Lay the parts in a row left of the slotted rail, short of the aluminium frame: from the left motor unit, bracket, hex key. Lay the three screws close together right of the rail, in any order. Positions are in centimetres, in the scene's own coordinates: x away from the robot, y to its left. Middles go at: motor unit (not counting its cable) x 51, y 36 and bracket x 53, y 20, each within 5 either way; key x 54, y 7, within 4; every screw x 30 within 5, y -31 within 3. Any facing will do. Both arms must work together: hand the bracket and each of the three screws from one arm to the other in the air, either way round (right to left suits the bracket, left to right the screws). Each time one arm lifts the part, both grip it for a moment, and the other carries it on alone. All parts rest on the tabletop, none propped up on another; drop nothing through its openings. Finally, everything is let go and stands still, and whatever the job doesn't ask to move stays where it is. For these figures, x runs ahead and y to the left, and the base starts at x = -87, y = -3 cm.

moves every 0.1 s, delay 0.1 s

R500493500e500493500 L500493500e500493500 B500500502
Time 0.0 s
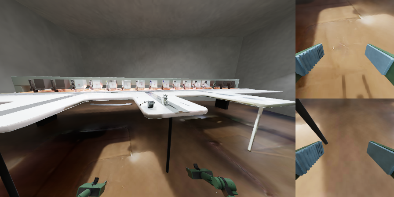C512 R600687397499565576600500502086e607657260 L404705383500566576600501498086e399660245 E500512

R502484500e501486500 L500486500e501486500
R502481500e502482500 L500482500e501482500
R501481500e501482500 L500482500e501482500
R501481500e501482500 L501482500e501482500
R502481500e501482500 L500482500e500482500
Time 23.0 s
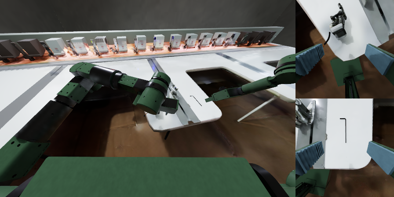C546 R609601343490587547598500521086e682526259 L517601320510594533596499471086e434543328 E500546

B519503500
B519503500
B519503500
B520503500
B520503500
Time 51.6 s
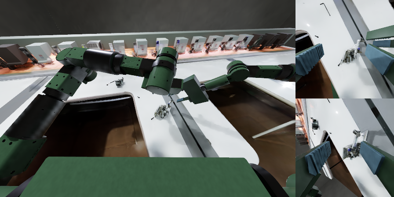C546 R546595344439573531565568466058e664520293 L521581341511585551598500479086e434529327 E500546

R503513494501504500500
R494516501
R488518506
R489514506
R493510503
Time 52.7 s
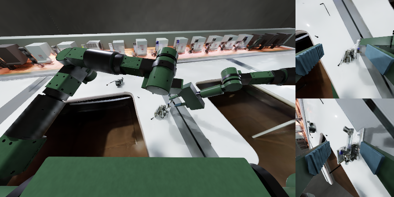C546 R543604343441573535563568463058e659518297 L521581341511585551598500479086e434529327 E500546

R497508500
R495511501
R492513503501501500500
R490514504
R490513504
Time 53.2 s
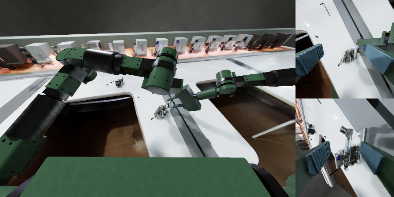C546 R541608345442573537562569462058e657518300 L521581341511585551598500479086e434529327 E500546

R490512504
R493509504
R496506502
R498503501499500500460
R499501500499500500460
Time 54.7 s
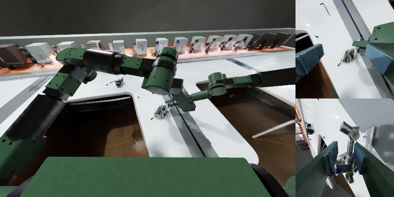C546 R536613347441572537561569462029e652521306 L521581341511585551598500479086e434529327 E500546

R500492500
R500488500
R500486500
R499485501
R499488501
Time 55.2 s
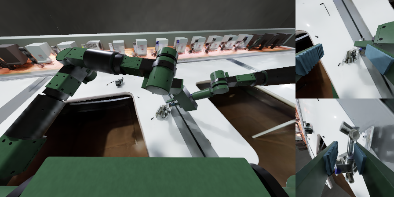C546 R538610346443574536563567462028e652519304 L521581341511585551598500479086e434529327 E500546

R499492501
R499495500
R499497500
R499498501
R499498500
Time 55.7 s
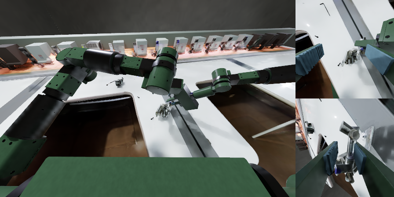C546 R538608346443574536563568462028e653518303 L521581341511585551598500479086e434529327 E500546

R499498500
R499498500
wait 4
R498498504500497500490
R496496507500495500490
R492492514500493500490
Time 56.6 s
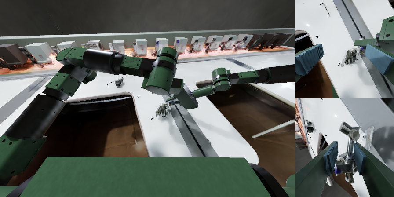C546 R537607347441574534564568464028e653519304 L521581341511585551598500479086e434529327 E500546

R489489519500489500490
R488487522499487500490
R487486522498486501490
R487487521498487501490
R488488521499488500490
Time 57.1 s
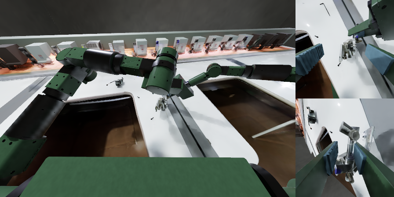C546 R532600358436574520571567481028e653530309 L521581341511585551598500479086e434529327 E500546

R490492514499491500490
R493495508499494501490
R497498503499497500490
hold
hold
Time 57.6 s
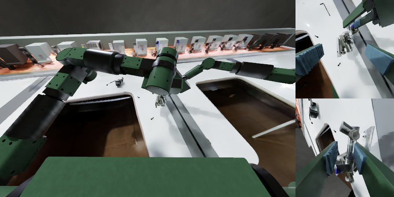C546 R528597364434574512573567489028e649536314 L521581341511585551598500479086e434529327 E500546

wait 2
L501504503
L502508505
L503516510500499500500
L504522514
L504525515
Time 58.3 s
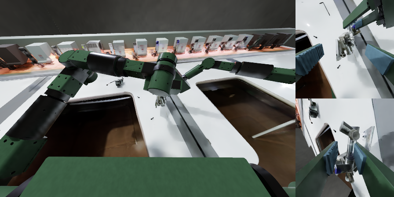C546 R528597363434574511573567489028e648536314 L521585344511585551598500480086e434531328 E500546

L504525515500499500500
L503522513e500508502
L502519511e500506501
L502516510
L502515509
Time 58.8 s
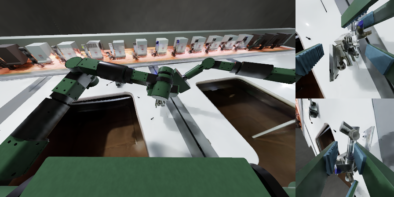C546 R528597363434574511573567489028e648536314 L523597351510585551598500481086e434537329 E500546

L501511506
L501507504
L501503502500500500460
L500501500500500500460
L500500500500500500460
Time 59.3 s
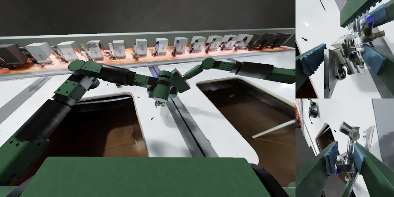C546 R528597363434574511573567488028e648536314 L524601354510585551598500481066e434539330 E500546

L500500500500500500460
L500500500500500500460
L500500500500500500460
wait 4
R500500500500500500531
R500500500500500500531
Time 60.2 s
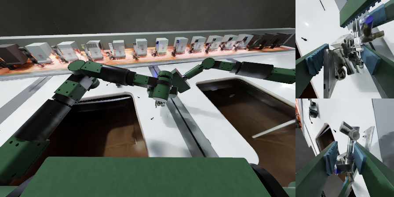C546 R528597363434574511573567488028e648536314 L524601354511585551598499481061e434539330 E500546

R500499501501500500523
hold
hold
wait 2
R504496499
R508491498
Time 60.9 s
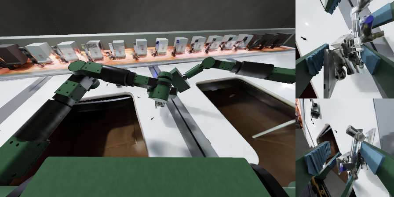C546 R528596364433573512572568488059e649535313 L524602353510586551598500481061e434540330 E500546

R517482497
R523474497
R529475502500499500500 L494501507
R532479507 L487501515
R536491517500498501472 L477501527
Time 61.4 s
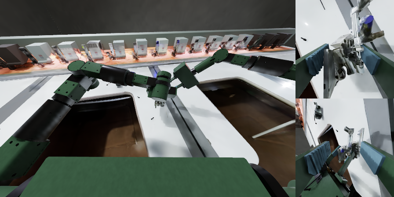C546 R539586363433574511573568489059e655533308 L522602355510586551598500480061e432540330 E500546

R540502525500497500472 L470502536
R541509530499497500486 L465503541
R541511533499496500500 L464503542
R539512532499496500500 L464503543
R536511529499496500500 L464503543
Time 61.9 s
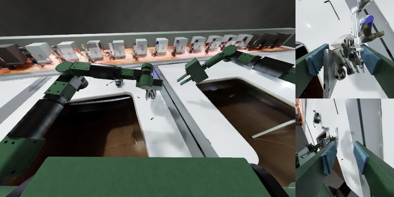C546 R558587376433574507573568494033e659538306 L508603372510586551598500480061e418543333 E500546

R525508520 L463503543500500500490
R516505513500498501500 L464503542
R507502506 L464503542
R501501502 L464503542
L463503543
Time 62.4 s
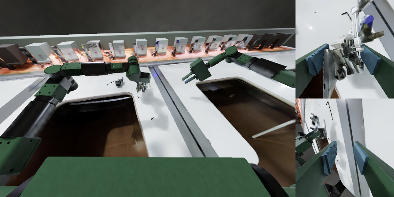C546 R571591386432573504573568497032e657543309 L488605397510586551598501480061e402547334 E500546

L464503543
L467505539
L469507536
L478513525
L487519516
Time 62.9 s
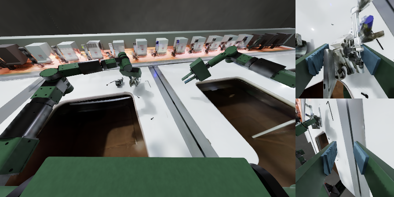C546 R570591386432573504573568497032e657543309 L470607418510585551598500480061e395550334 E500546

L494521507
L499519501
L501513499
L500510500
L500506500
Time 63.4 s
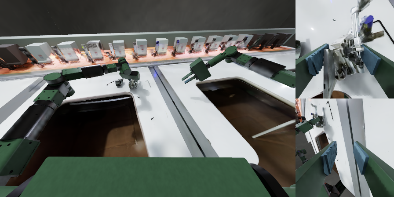C546 R570591386432573504573568497032e657543309 L468616421510586551598501480061e394555334 E500546

L500504500
L500502500500501499526
L500501499500501499526
L500502499500500500519
hold
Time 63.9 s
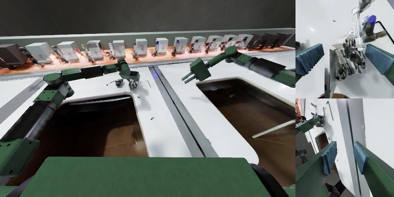C546 R570591386432573504573568497032e657543309 L468616421511585552598500479086e393556334 E500546

hold
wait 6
L500495497
L499490494
L498480488
L496470485
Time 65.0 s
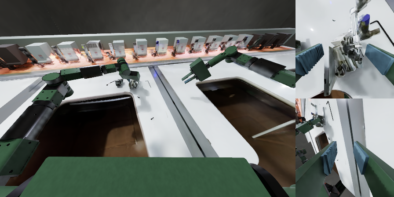C546 R570591386432573504573568497032e657543309 L468614419511585551598500479087e392554334 E500546

L496463481
L497460478499501500500
L503468471497504502500
L509478465496505503500
L517493458495508503460
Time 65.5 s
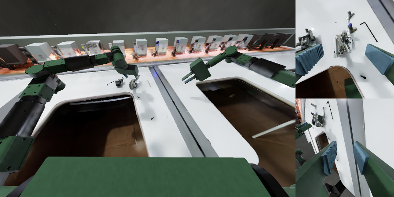C546 R570591386432573504573568497032e657543309 L468597406511587548597500476087e387545332 E500546

L522503453493510504460
L523507451492511505460
L524507451492512505478
L524508451493511505490
L525508450493511505500
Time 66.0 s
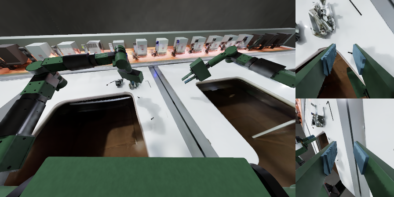C546 R570591386432573504573568497032e657543309 L479599381512593534591504458034e392541332 E500546

L525508450492511505500
L524508451492511505500
L524508451492512504500
L524508450492512504500
L524508450492511505500
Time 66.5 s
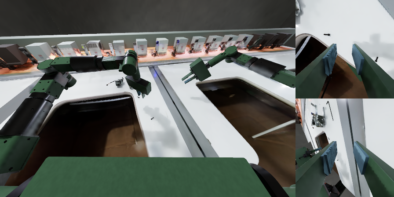C546 R570591386432573504573568497032e657543309 L492603355509598518580504440032e403540333 E500546

L524508450492511505500
L524508451493511505500
L523508452493511505500
L519515461494509504500
L514521470495507503500
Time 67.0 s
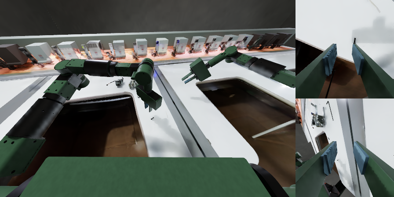C546 R570591386432573504573568497032e657543309 L504608330502600504567501425032e419542333 E500546

L508527483497504501500
L504531493
L501525498
L500517499
L500507500
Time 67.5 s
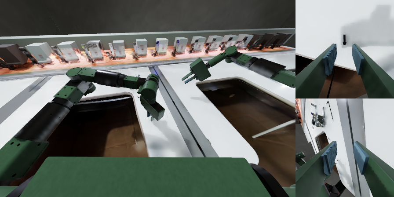C546 R570591386432573504573568497032e657543309 L506621323501600500563500422032e424549333 E500546

hold
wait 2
L500502500
L500504499500498501500
L500503499
L500503500
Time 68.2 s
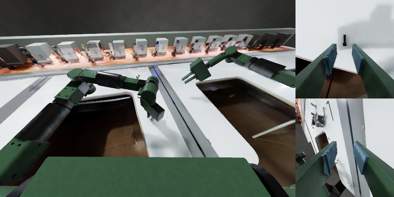C546 R570591386432573504573568497032e657543309 L506623323500600500564500423032e424550333 E500546

L500504500500498500500
L500504499
L500503499
L500503500
L500504500
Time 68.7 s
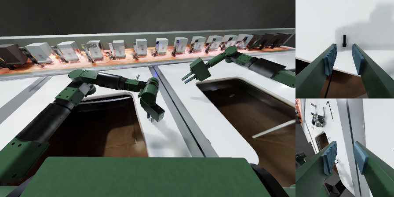C546 R570591386432573504573568497032e657543309 L506625323500600500566500424032e424551333 E500546

L500504500
L500504500
L500504500
L500504500
L500503500
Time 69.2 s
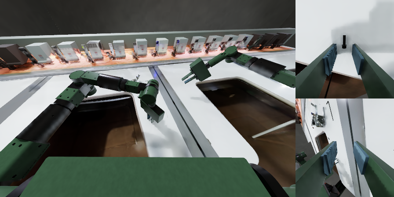C546 R570591386432573504573568497032e657543309 L506627323500600500565500424032e424552333 E500546

L500503500
L500500500
L500500500
L500500500
L499499500
L499499500
hold
L500499500500500500469
L500499500500500500469
L500500500500500500485
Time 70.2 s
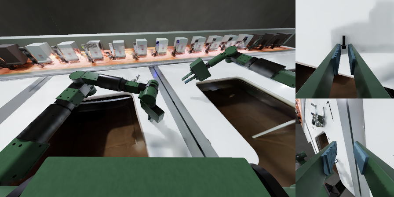C546 R570591386432573504573568497032e657543309 L506627323500600500565500424011e424552333 E500546

L500500500500500500494
L500500500500500500494
L500500500500500500494
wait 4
R498499500 L500494500
R495499500 L500489500
R489498500 L503481505499498497495
R484498501 L506475511498496494495
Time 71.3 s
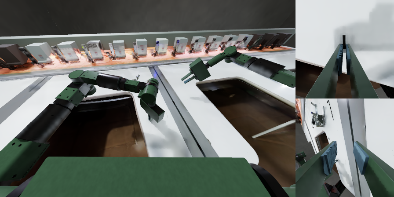C546 R570591385432573504573568497032e657543309 L506625323500600500565500424007e424552333 E500546

R481497501 L513475525494490488495
R479497501 L520478536491486482495
R479497501 L523481544489483478495
R479497501 L525482546488482476495
R479497501 L525483548488481475495
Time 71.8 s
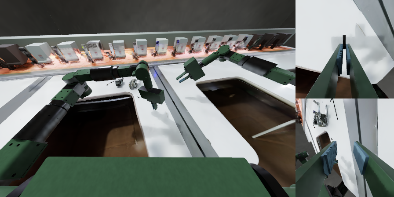C546 R559589386432573503573568497032e651542313 L516612340531595489576469443007e413556335 E500546

R478496501 L525483548488481475495
R479497501 L524483549488482476495
R479498501 L525483548489482476495
R480502500 L524484546489482477495
R481506499 L523485543489483478495
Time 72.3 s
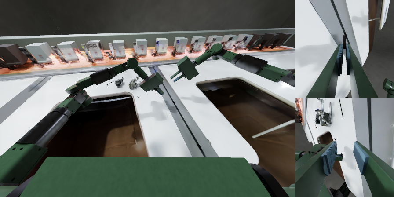C546 R547588387432573503573569497032e646541317 L530602366573568490565427480007e406572334 E500546

R484510498 L516490531492488484495
R486513497 L511494519495493490495
R490511498 L505496509497497495495
R493507499 L502499502
R497503500
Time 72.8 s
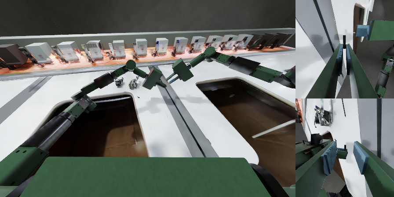C546 R540592386431573504573569498032e643542319 L536598378587550496550413498007e408581332 E500546

hold
hold
hold
R499502499
R497504498
R494507497
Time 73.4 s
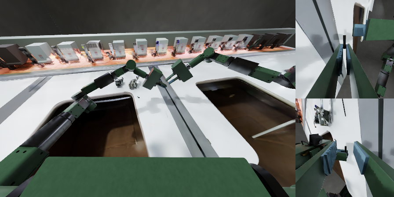C546 R539593386431573504573569498032e642542320 L536598378587550496550413498007e408581332 E500546

R493509497500501499500
R492510498
R492509499
R494507499
R496504499
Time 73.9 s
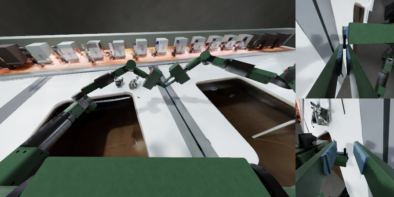C546 R536597385432573504573568497032e641544320 L536598378587550496550413498007e408581332 E500546

R498502500500500500468
R499501500500500500468
R500500500500500500484
R500500500500500500493
R500500500500500500493
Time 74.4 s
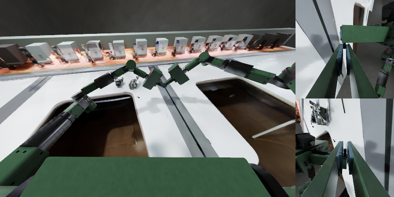C546 R535598385432573504573568497008e641544321 L536598378587550496550413498007e408581332 E500546

R500500500500500500493
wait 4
L499500500500500500525
L500500500500500500525
L500500500500500500514
hold
hold
hold
R503497500 L496498501
R506494500 L492495500
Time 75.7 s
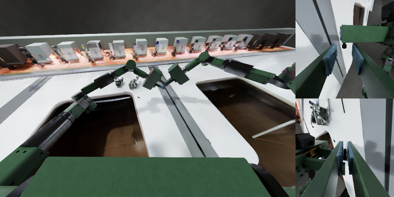C546 R535598385432573504573568496008e641544321 L536598378587550496550413498031e407580332 E500546

R516493498502495498493 L481495500499496505500
R524494495503490495493 L473496500497492509500
R533502492506483491493 L464502501494487516500
R539509490509477488493 L459508501492483522500
R542513490509475486493 L457509500492482525500
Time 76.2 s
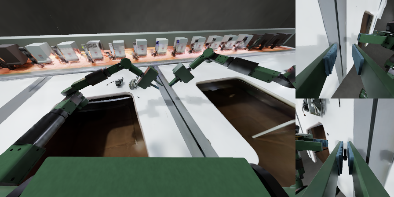C546 R544598382438578498578562512008e642542320 L525597377579561502560421510031e399574333 E500546

R543515489510473485493 L457510499491481526500
R544515488510472485493 L457510499490480526500
R543515488510472485493 L457509499490480526500
R543515489511473485493 L458510498490481526500
R544515489511473485493 L458509498490481526500
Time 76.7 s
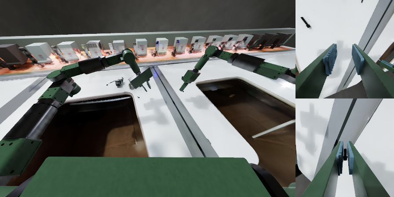C546 R567606376465593489571534561008e642537318 L502604376539591509579461548031e400552335 E500546

R543516489510473485493 L464514498492483523500
R542516489510474485493 L471518497493486519500
R534520491508479488493 L483524498495491511500
R526523494506484491493 L492528499498496505500
R514525497503492495493 L497524499
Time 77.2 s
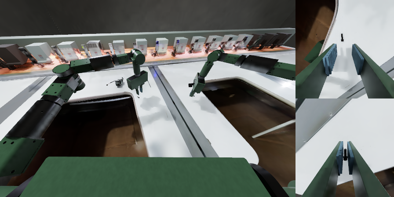C546 R588615370495600498539504592008e649533313 L485612376502600501569498572031e412545334 E500546

R505525499501498498493 L499516500
R501520499 L500508500
R501515499 L500502500
R500509500
R500504500
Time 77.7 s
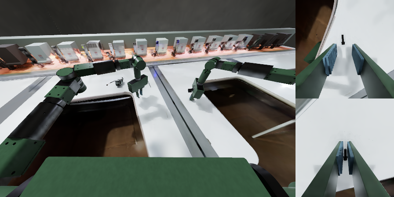C546 R592626370500600500531500595008e651536313 L484620375500600500568500573031e412549335 E500546

R500501500500500500514
R500500500500500500511
hold
hold
hold
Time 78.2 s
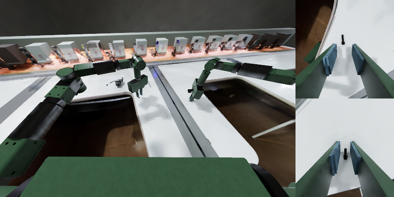C546 R592627370500600500531500595019e651537313 L484620375500600500568500573031e412549335 E500546

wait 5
R500497500 L500502499500499500500
R500493500 L500505499500497500500
R500486500 L500509498500496500500
R500481500 L499512498500496500500
R500477500 L499513499
R500475500 L500511499500498500500
